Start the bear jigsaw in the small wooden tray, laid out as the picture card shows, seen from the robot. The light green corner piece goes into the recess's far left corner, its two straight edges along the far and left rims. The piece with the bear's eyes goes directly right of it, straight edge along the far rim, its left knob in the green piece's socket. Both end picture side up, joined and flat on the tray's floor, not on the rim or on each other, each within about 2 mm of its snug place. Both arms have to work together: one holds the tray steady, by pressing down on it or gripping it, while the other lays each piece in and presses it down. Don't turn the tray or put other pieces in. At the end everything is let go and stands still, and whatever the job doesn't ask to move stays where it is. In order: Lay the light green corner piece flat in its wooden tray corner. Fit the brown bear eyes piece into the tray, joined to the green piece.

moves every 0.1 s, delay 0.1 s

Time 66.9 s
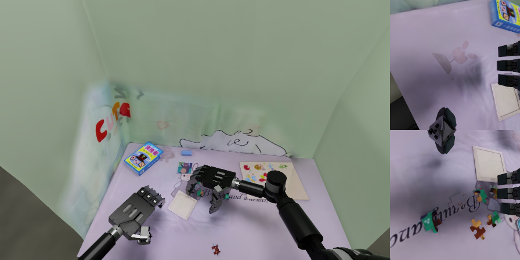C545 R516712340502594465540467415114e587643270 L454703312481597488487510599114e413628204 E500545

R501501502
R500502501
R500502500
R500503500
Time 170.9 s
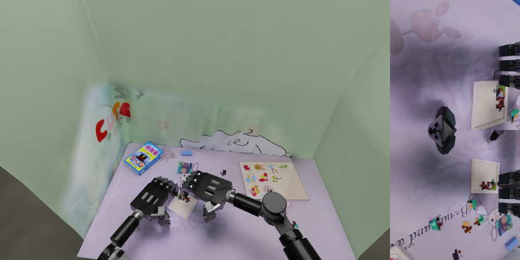C545 R511702329515598489533484407114e586644243 L470717331504598481481519596114e419640228 E500545

R507494496 L500495500
R507495496 L500492500
R509494495 L500488500
R510494494 L500486500
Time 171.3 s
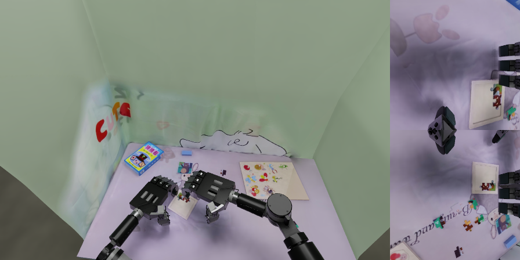C545 R513699327515598488534484407114e587644240 L470714331504598481481519596114e418639226 E500545

R510495494 L500487499
R509495495 L500488499
R507496496 L500491500
R505497497 L499492498
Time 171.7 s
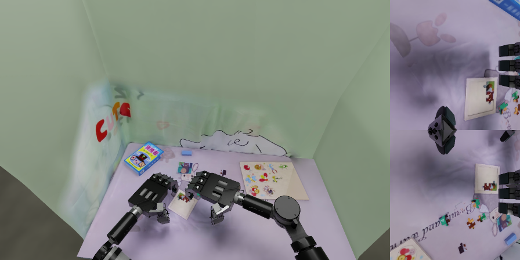C545 R517696325515598489534484407114e590644238 L470709331504598481481519596114e416639224 E500545

R505498498 L497492497
R504499498 L497492497
R503499498 L498494497
R503499498 L498494497
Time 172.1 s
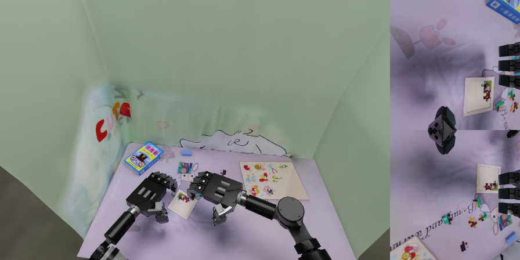C545 R519695324515598489534484407114e591644236 L469705330504598481481519596114e414638222 E500545

R503499498 L498495497
R503499498 L499496497
R502499499 L499496498
R502499499 L499496498
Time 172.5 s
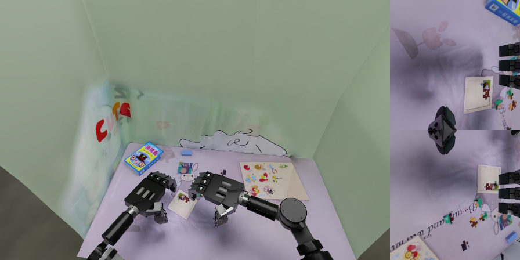C545 R520695324515598489534484407114e591644235 L469703329504598481481519596114e413638220 E500545

R502499499 L499497498
R502500499 L499497499
L499497499
R501500499 L499497499
